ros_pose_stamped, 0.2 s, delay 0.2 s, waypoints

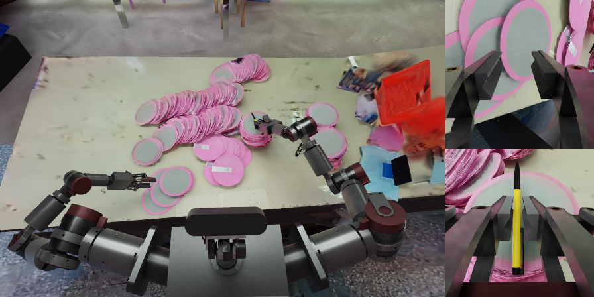R 680 -177 146, 69 26 -68, 36 -93 0, 10. L 375 356 95, 27 -64 -72, 28 -67 69, 33. Camera -160 1 1267, 52 1 -85, -2 -100 -2
right_pose: {position: {x: 0.6803, y: -0.1766, z: 0.1464}, orientation: {x: -0.901, y: -0.165, z: -0.395, w: 0.074}}
right_gripper: {position: 0.0103}
left_pose: {position: {x: 0.3750, y: 0.3560, z: 0.0948}, orientation: {x: 0.910, y: 0.185, z: 0.072, w: 0.365}}
left_gripper: {position: 0.0328}

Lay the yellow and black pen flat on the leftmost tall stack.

right_pose: {position: {x: 0.6714, y: -0.1803, z: 0.1542}, orientation: {x: -0.900, y: -0.170, z: -0.393, w: 0.078}}
right_gripper: {position: 0.0360}
left_pose: {position: {x: 0.3753, y: 0.3563, z: 0.0949}, orientation: {x: 0.910, y: 0.183, z: 0.073, w: 0.366}}
left_gripper: {position: 0.0341}
